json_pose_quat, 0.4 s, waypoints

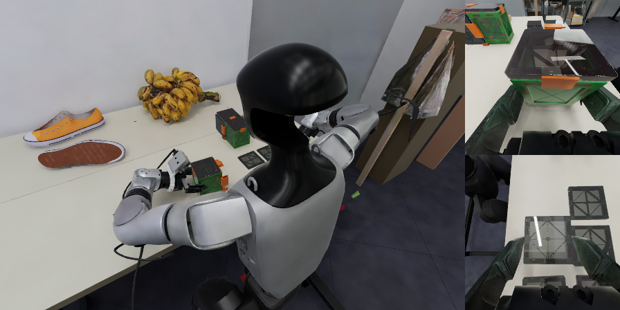R 209 -257 37, 4 62 -78, 100 -7 0, 74. L 284 39 44, -11 -90 -42, -99 12 0, 73. Camera -175 232 572, 62 -43 -66, -57 -83 0
{"right": {"position": [0.209, -0.257, 0.037], "rotation": [0.225, -0.690, -0.644, -0.241], "gripper": 0.074}, "left": {"position": [0.284, 0.039, 0.044], "rotation": [0.406, 0.558, -0.630, 0.357], "gripper": 0.073}}

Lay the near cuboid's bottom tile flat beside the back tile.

{"right": {"position": [0.203, -0.270, 0.011], "rotation": [0.224, -0.693, -0.644, -0.235], "gripper": 0.062}, "left": {"position": [0.285, 0.039, 0.044], "rotation": [0.405, 0.561, -0.632, 0.351], "gripper": 0.060}}
